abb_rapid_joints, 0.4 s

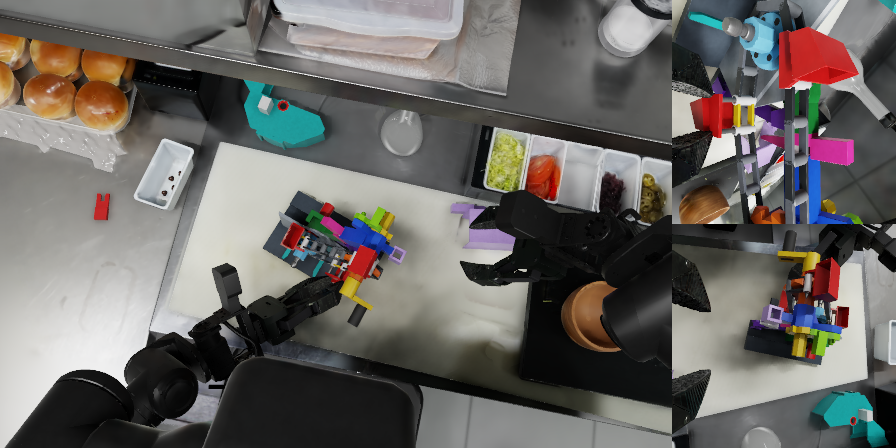R joints -61 -76 58 -133 -41 50 51, 365 -170 282, 5 52 -85, 100 -8 1, 55. L joints 38 25 -15 -123 54 17 -7, 284 22 104, 67 -66 -34, -22 -61 76, 31. Camera 153 -9 1110, 23 6 -97, 23 -97 0
T_ROB_R: MoveAbsJ [-61.1,-75.5,58.4,-133.2,-41.4,49.8,51.3], vmax, fine, tool0;
T_ROB_R: g_MoveTo 55.3;
T_ROB_L: MoveAbsJ [37.7,24.6,-15.1,-122.9,54.3,16.9,-6.8], vmax, fine, tool0;
T_ROB_L: g_MoveTo 30.9;

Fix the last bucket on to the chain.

T_ROB_R: g_MoveTo 56.4;
T_ROB_L: MoveAbsJ [35.9,24.5,-14.9,-122.8,55.1,17.8,-6.1], vmax, fine, tool0;
T_ROB_L: g_MoveTo 15.4;
